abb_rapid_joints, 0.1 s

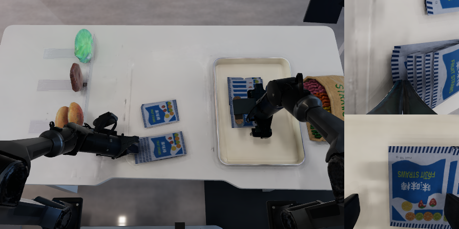R joints 13 95 -51 4 46 -81, 280 -224 51, 7 8 -99, 100 4 7, 86. L joints -18 92 -23 -78 32 46, 190 127 19, 9 -57 -81, 11 -81 58, 0. Camera -25 -1 857, 36 2 -93, 1 -100 -1
T_ROB_R: MoveAbsJ [13.5,94.6,-51.2,3.7,46.3,-81.2], vmax, fine, tool0;
T_ROB_R: g_MoveTo 85.6;
T_ROB_L: MoveAbsJ [-18.0,91.9,-22.6,-78.4,32.2,45.8], vmax, fine, tool0;
T_ROB_L: g_MoveTo 0.0;

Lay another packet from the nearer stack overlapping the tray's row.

T_ROB_R: MoveAbsJ [21.4,94.2,-52.8,3.0,48.5,-74.2], vmax, fine, tool0;
T_ROB_R: g_MoveTo 86.2;
T_ROB_L: MoveAbsJ [-18.3,92.4,-22.8,-76.6,31.7,44.1], vmax, fine, tool0;
